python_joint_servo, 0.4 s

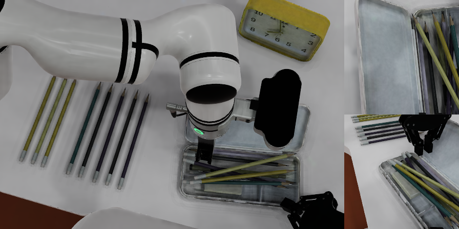R joints 22 72 -171 -80 -163 25 203, 249 -151 25, 29 69 -67, 92 -39 0, 0. L joints -75 -105 -32 -67 105 -67 15, 310 -1 48, 2 -8 -100, -100 -5 -1, 14. Camera 109 9 752, 32 8 -94, 25 -97 0
right.servo_j([0.377, 1.263, -2.982, -1.389, -2.845, 0.435, 3.544])
right.gripper.move(0.000)
left.servo_j([-1.313, -1.833, -0.555, -1.172, 1.831, -1.167, 0.266])
left.gripper.move(0.014)

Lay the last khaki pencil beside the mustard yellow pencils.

left.servo_j([-1.547, -2.103, -0.668, -0.790, 1.830, -1.174, -0.124])
